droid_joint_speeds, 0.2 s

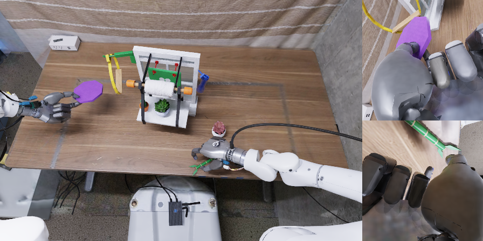R joints 47 -79 -158 -120 -32 6 -14, 334 -116 52, -19 34 -92, -87 -49 0, 33, tips -36 -145 233, -33 -184 234, -14 -149 135, 6 -152 126, 27 -155 120. L joints 11 68 39 -62 -94 78 -11, 559 373 174, 48 -88 -5, -24 -8 -97, 7, tips -35 158 226, -36 171 226, -9 138 133, 10 140 129, 36 142 125. Camera 72 -47 947, 45 1 -89, 2 -100 0

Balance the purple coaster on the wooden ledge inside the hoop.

[0.00, 0.00, 0.00, 0.00, 0.00, 0.00, 0.00, 0.67, 0.000, 0.000, 0.000, 0.000, 0.000, 0.000, 0.000, 0.000, 0.000, 0.000, 0.000, 0.000, 0.000, 0.000, 0.000, -0.02, -0.15, 0.22, -0.17, 0.03, -0.77, 0.04, 1.00, 0.000, 0.000, 0.000, 0.000, 0.000, 0.000, 0.000, 0.000, 0.000, 0.000, 0.000, 0.000, 0.000, 0.000, 0.000]
